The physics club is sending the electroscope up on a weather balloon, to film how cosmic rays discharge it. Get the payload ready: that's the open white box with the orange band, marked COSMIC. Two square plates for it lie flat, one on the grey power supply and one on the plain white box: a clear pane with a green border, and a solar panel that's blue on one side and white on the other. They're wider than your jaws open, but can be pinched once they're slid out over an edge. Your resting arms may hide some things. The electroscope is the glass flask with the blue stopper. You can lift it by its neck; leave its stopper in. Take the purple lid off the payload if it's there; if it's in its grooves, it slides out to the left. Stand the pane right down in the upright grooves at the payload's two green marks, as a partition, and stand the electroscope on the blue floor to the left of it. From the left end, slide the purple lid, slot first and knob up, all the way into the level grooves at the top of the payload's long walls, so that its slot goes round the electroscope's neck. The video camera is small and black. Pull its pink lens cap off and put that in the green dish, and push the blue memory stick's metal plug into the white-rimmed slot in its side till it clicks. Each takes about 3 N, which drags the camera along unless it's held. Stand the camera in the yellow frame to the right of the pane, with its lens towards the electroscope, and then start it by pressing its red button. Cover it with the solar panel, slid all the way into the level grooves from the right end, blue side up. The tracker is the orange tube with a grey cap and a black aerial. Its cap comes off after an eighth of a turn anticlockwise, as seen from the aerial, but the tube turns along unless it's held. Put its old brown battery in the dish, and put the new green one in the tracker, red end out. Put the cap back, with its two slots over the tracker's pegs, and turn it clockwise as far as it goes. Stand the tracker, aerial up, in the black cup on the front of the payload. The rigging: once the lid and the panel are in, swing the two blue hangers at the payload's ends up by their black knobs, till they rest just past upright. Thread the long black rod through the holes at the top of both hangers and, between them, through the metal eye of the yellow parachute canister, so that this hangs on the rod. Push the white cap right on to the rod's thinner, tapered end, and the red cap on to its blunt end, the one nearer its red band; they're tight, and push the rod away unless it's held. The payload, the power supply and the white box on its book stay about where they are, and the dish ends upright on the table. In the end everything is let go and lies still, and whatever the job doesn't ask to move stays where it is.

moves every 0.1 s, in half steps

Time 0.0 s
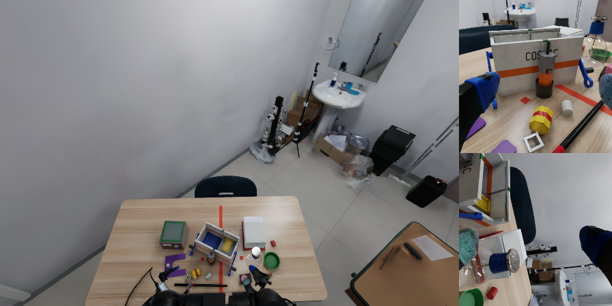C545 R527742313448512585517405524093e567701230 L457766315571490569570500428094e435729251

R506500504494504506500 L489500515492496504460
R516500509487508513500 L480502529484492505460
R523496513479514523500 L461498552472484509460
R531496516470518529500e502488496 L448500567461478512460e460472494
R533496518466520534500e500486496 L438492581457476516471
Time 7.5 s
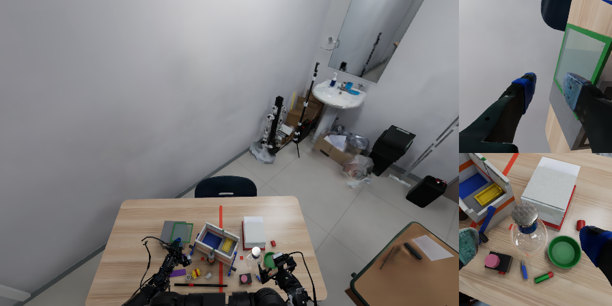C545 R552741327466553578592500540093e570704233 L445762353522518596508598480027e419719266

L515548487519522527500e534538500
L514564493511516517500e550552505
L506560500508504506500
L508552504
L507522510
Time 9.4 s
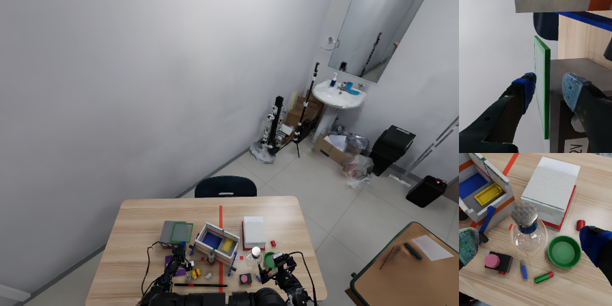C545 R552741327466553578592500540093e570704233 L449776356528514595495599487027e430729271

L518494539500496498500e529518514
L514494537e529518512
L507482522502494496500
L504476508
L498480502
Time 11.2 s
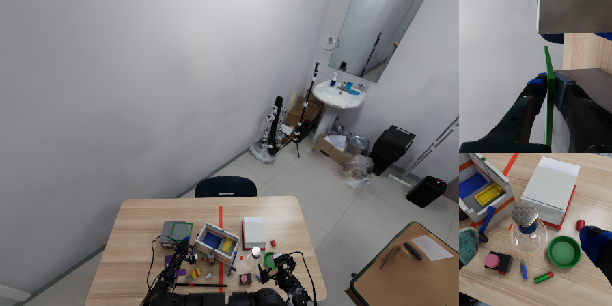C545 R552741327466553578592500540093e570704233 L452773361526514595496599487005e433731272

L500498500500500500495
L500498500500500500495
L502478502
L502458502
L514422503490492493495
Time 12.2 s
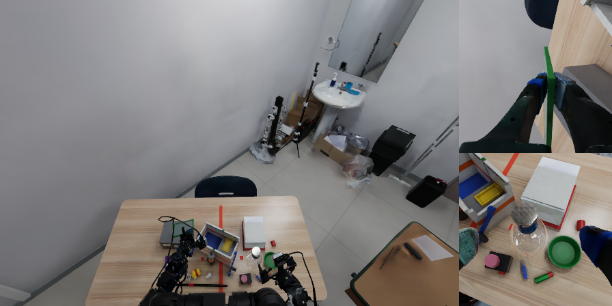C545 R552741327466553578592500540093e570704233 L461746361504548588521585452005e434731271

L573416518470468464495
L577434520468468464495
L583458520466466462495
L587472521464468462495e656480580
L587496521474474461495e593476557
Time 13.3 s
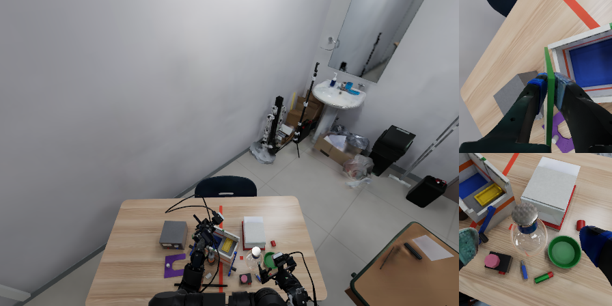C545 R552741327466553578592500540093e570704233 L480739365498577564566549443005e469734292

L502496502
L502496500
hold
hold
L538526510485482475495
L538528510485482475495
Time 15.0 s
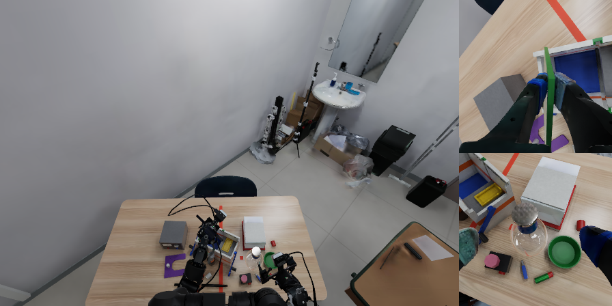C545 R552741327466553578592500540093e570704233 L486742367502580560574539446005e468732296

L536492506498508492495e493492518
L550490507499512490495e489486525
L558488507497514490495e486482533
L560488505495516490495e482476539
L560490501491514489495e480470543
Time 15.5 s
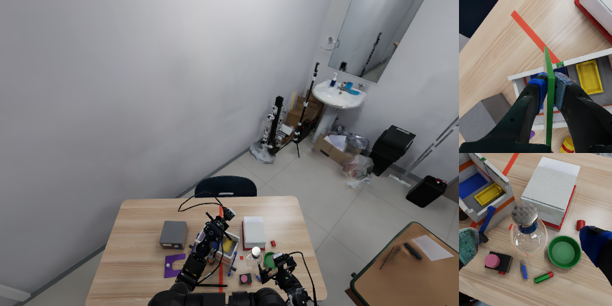C545 R552741327466553578592500540093e570704233 L501740367518582555572528436005e466728302

L554494497488512491495e478466545
L544500496484510495495e478460547
L530504496480504499495e476456547
L514506497478496501495e476450545
L498508498478490503495e474448541
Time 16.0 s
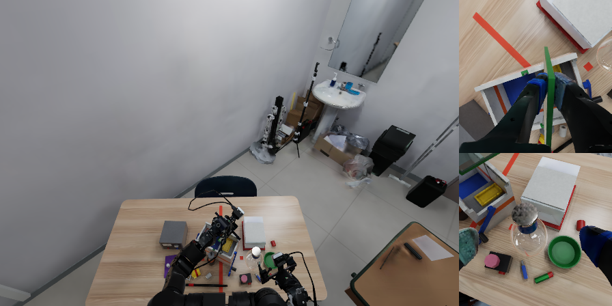C545 R552741327466553578592500540093e570704233 L511742364525589538570511430005e461718313

L482510501478484505495e472446537
L470508506478478507495e474446533
L461502510480474509495e476446529
L457498514482472507495e479448525
L457494514486472507495e481452519
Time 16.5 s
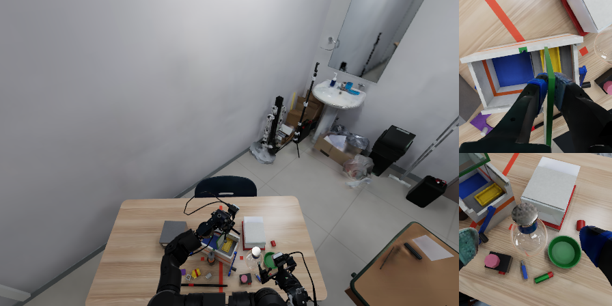C545 R552741327466553578592500540093e570704233 L505744364515596523583500444005e455706320

L457492516488472505495e483458515
L463492512490476503495e485466511
L469492510494480504495e490474507
L480494507496488502495e494484504
L492496504e498492502
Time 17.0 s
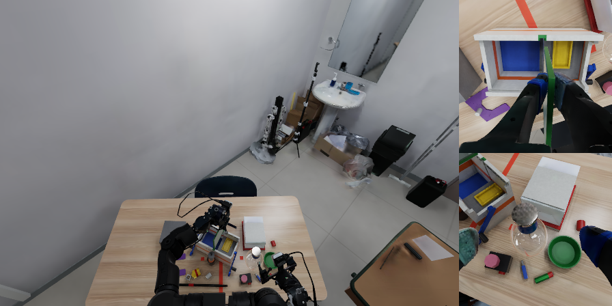C545 R552741327466553578592500540093e570704233 L499743366509598519590500457005e453700322

L496500502
hold
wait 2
L498510504500500500495
L497518510502502500495
L500526506
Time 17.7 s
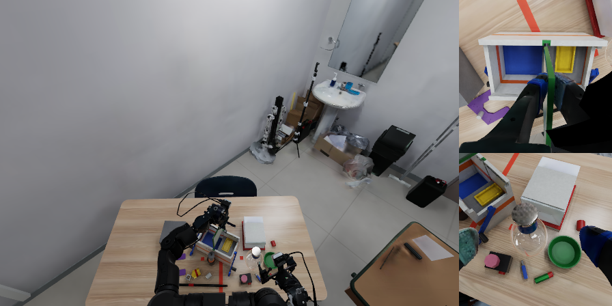C545 R552741327466553578592500540093e570704233 L498744368509597520591500458005e453700322

L500530498
L502522496
L502512496
L504504496
L504504496
L504504496
L502502496
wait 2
L506502498500504500495
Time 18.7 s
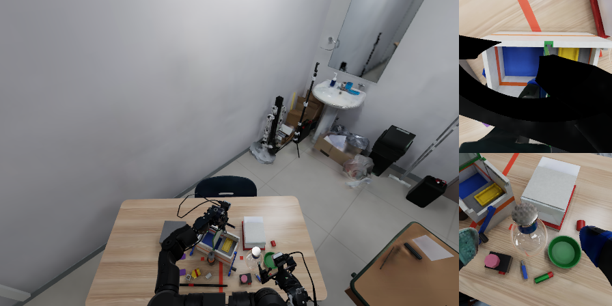C545 R552741327466553578592500540093e570704233 L497747368509598520591500458005e453701322

L510502497
L508502496
hold
hold
hold
L498506500
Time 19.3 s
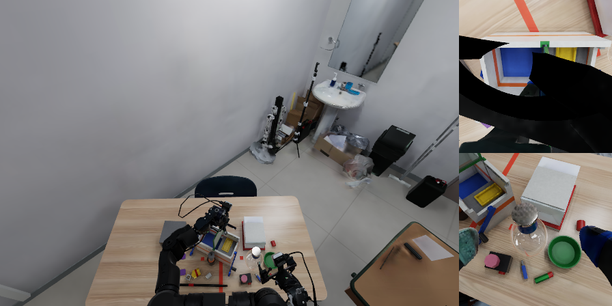C545 R552741327466553578592500540093e570704233 L499748367510598520590500456005e454702322

L498512500502500500495
L498510500
L498512500
L500514500
L500514500
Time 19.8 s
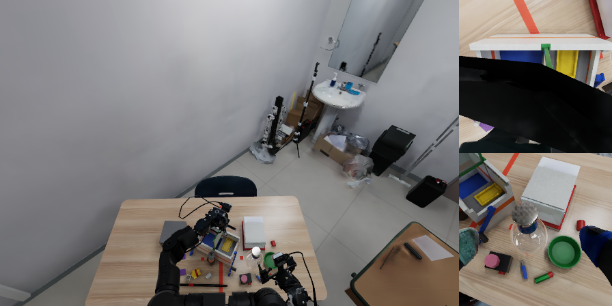C545 R552741327466553578592500540093e570704233 L499750367509597521590501456005e454703321

L498514500
L500514498
L500512498
L500512500
L500514500
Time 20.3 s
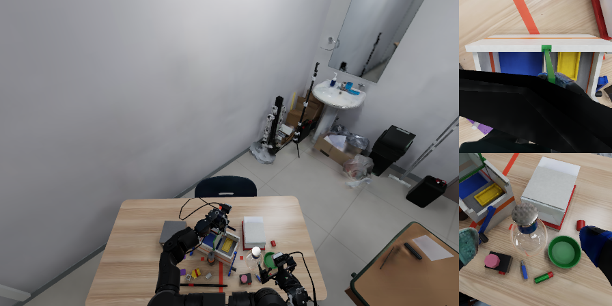C545 R552741327466553578592500540093e570704233 L498753368510597521590500456005e454704321

L500514500
L500508500
hold
hold
hold
L500518500
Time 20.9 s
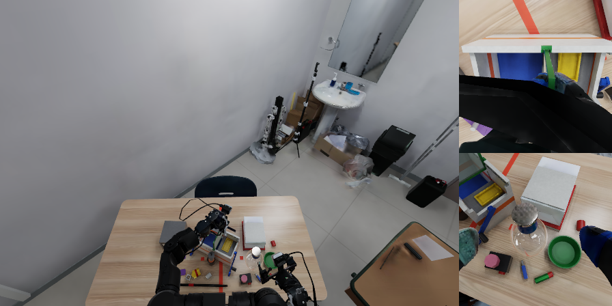C545 R552741327466553578592500540093e570704233 L498755368510597520590500456005e454705320

L500536500
L498554498
L498558498
L498556500
L498552498
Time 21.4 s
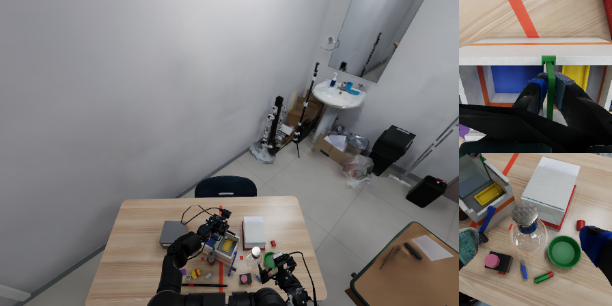C545 R552741327466553578592500540093e570704233 L498767368510597520590500456005e457710318

L500530498
L500512498e508512492
Le504508494
hold
hold
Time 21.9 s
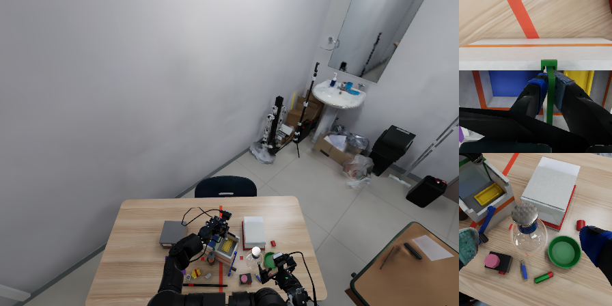C545 R552741327466553578592500540093e570704233 L499770367509597520590501456005e458712317

L498506500
L498512500
L498512500
L498514500
L500514500
L498512500
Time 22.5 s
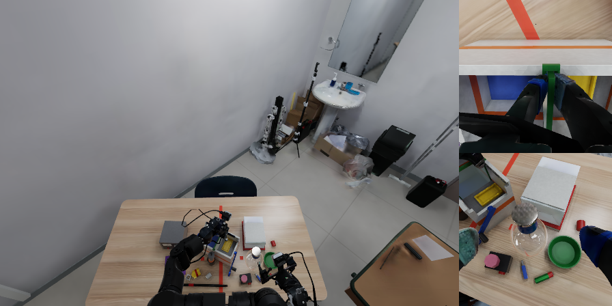C545 R552741327466553578592500540093e570704233 L498773368510597520590500456005e459713317

L500514500
L500516500
L500514500
L500512500
L500514498
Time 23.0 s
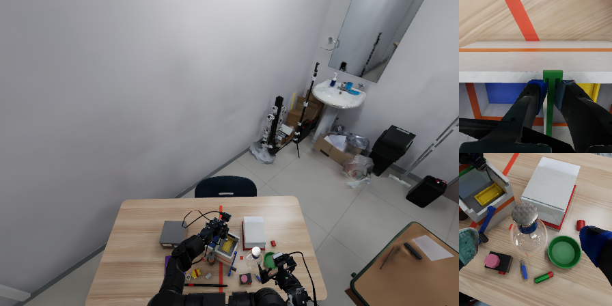C545 R552741327466553578592500540093e570704233 L498776368510597520590500456005e461714316

L500512500
L500514500
L500516498e512510493
L500514498
L498508500
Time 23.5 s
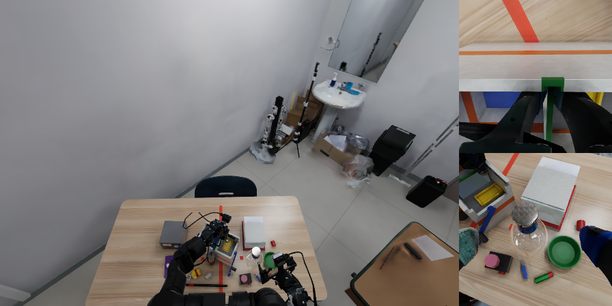C545 R552741327466553578592500540093e570704233 L499778368509597520590501456005e463715316

L500500500
hold
hold
hold
R500500500500500500471 L500500500500500500514
R500500500500500500471 L500500500500500500512
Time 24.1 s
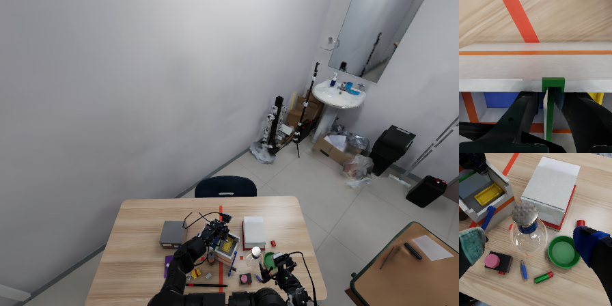C545 R552741327466553578592500540081e570704233 L499778368509597520590501456007e463715316

R500500500500500500483 L500500500500500500509
hold
hold
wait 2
R498516506502490502500 L498480494
R495532514502482502500 L497458490
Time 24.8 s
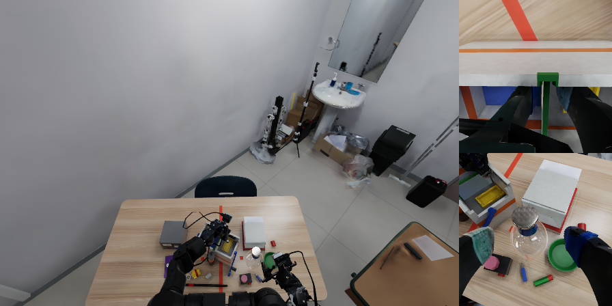C545 R552742328463552577590500543064e572705236 L499776367509598520590501456016e460715315

R493562524500468500500 L485434483504500496500
R488580531502458502500 L469422476508500494500
R490592536500456502500 L432432458522498491500
R492592536500456502500e550516613 L395448442533494488500
R496570530500466500500e539504598 L370466423533494488500
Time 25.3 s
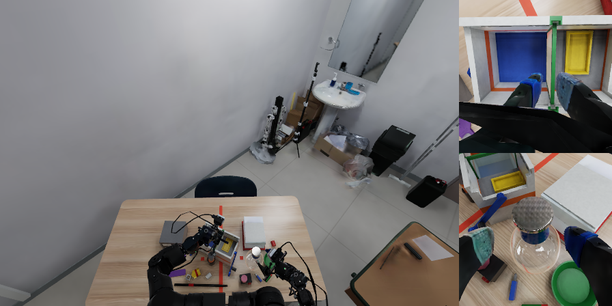C545 R547759335437547562571501571064e581711254 L492760359517592534590499456016e440716310

R507554518498476496500 L366468417533492488500
R503526512500490500500 L368468417533490490500
R502510504 L372470413531492490500
Re515478515 L373472409528492491500
Re521472519 L371472405526492493500
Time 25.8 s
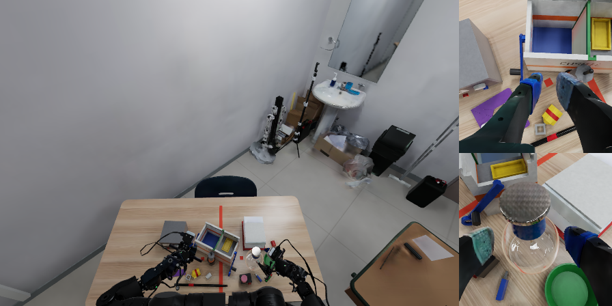C545 R548766337432549555563501578064e584711264 L464747341530569566592499460016e410700276

R502502498 L371472403526492493500
L369466401526492493500
L384474412520492497500
Re515476519 L400480429514492501500
Re515476519 L440498463502494506500
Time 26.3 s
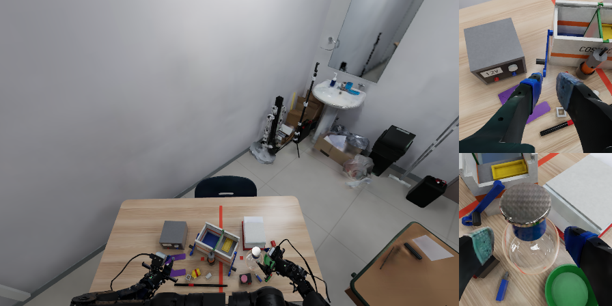C545 R547766337432549554562501578064e586709266 L443740325532551580593499463016e409667267

R502502496 L479504487496498506500
L494502496
L498502496
hold
hold
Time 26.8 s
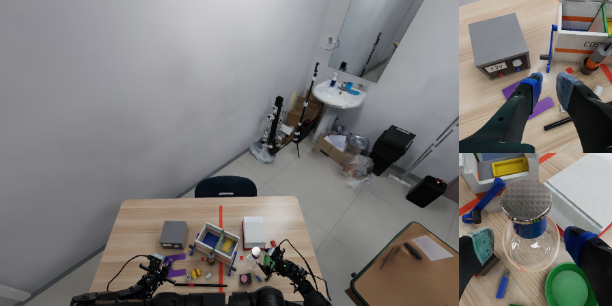C545 R547766337432549554562501578064e587707267 L441740325531553579593500464016e409666267

hold
hold
hold
hold
R490508507
R479514515500498498500
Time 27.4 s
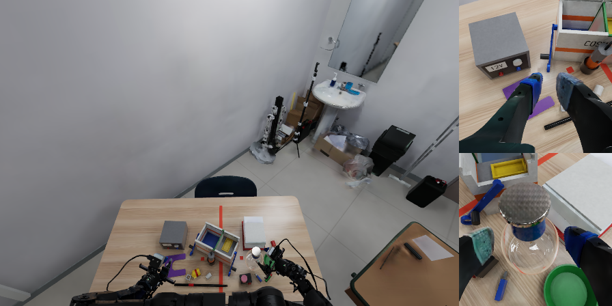C545 R546766338432549554562500578064e586708268 L441740324531553579593500464016e409666267

R475516519
R475518517
R477518515e495512522
R479518513e497508524
R489510509
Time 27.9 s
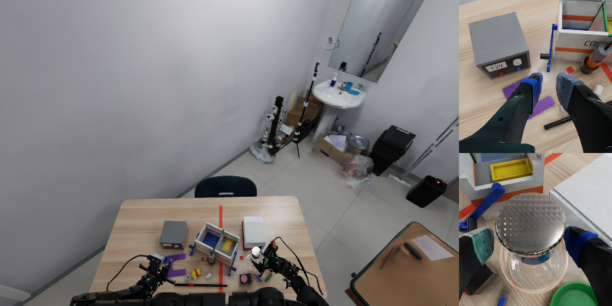C545 R541770342431550553561500579064e584712271 L441740324531553579593500464016e409666267

R500504506
hold
hold
hold
hold
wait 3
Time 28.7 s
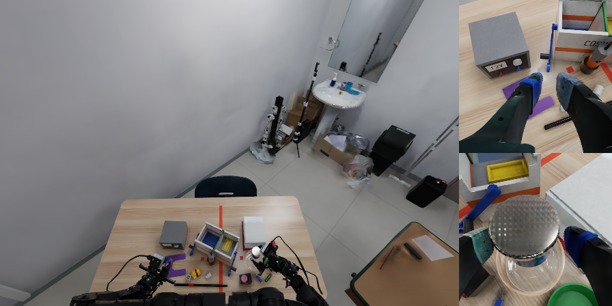C545 R541770342432550553562500579064e584713272 L441740324531553579593500464016e409666267

R500500498500500498460
R500500500500500498460
R498500500500500500460
R498500500500500500462
R500500498500500500462
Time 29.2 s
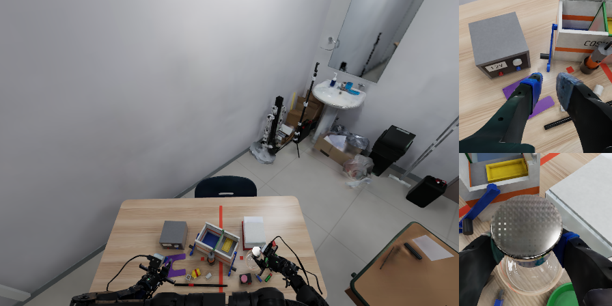C545 R541771342432550554562499579039e584712272 L441740324531553579593500464016e409666267

R500500500500500500462
R500480500
R500460500
R496434504
R492420508
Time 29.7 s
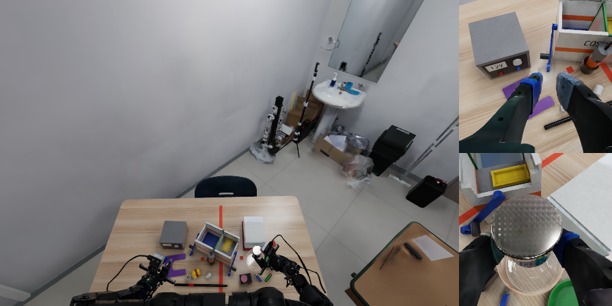C545 R541763342433552553562500578039e587707271 L441740324531553579593500464016e409666267

R482404509
R476396509
R467396510
R463402510
R453416514502494502490
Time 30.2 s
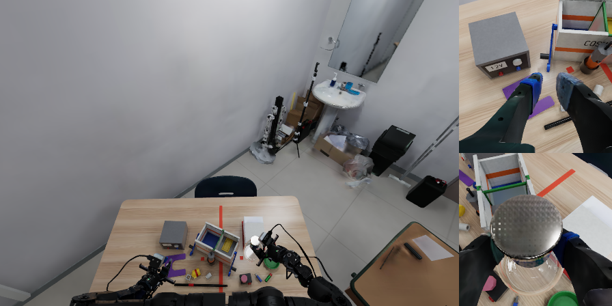C545 R535741344433553553562500578039e591693274 L441740324531553579593500464016e409666267

R445428517504494502490
R431442526506496504490
R420450532506496504490
R406466535506496506490
R400478537506496506490
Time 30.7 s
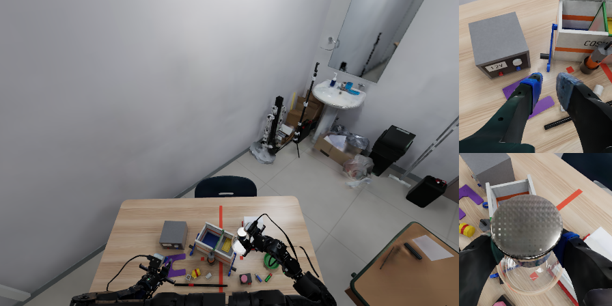C545 R518732351432553552560499580039e585709281 L441741324531553579593500464016e409666267

R398484539506494506490
R402488539504496504490
R404488541504498504490
R402490539502496504490
R406500537
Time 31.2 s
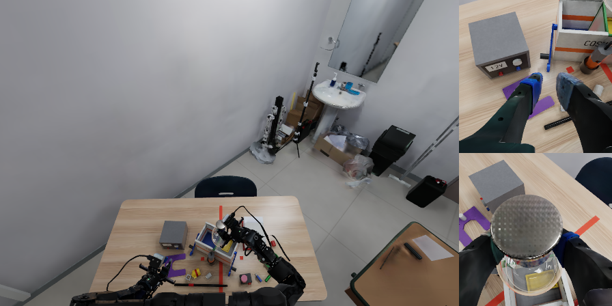C545 R493732359429551549557500582039e567722297 L441741324531553579593500464016e409666267

R410508537502498504490
R430516528
R449514521502498502490
R477506515
R492496508
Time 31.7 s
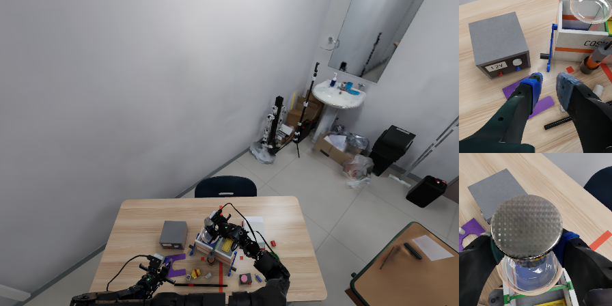C545 R481736364429551548557500582039e556724304 L441741324531553579593500464016e409666267

R496492504
R496492504
R496492502
R496490502
R496492502
R496494500
